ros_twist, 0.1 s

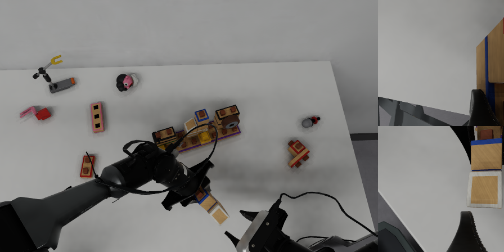R 89 -113 163, 52 56 -64, 75 -66 4, 49. L 177 -41 110, -8 -44 -90, 59 -74 31, 31. Camera 5 1 853, 43 -3 -90, -6 -100 1

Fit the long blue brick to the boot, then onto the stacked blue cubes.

right_twist: {linear: {x: 0.018, y: -0.023, z: 0.042}, angular: {x: 0.17, y: 0.53, z: -0.30}}
right_gripper: {position: 0.050}
left_twist: {linear: {x: 0.075, y: -0.020, z: 0.032}, angular: {x: -0.10, y: -0.39, z: -0.60}}
left_gripper: {position: 0.019}
